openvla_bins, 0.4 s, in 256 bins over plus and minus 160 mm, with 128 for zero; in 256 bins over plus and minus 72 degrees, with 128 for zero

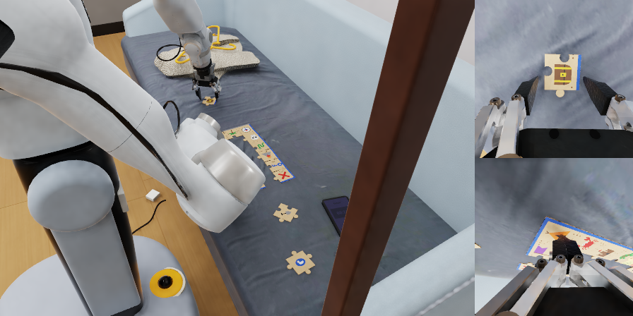R -7 88 1157, 31 44 84, -78 -39 49, 0. L -111 -228 1531, 7 57 82, 98 12 -17, 63. Camera 823, -1 -77 -64

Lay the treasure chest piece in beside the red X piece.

128 128 128 128 128 128 0 128 128 128 128 128 128 169
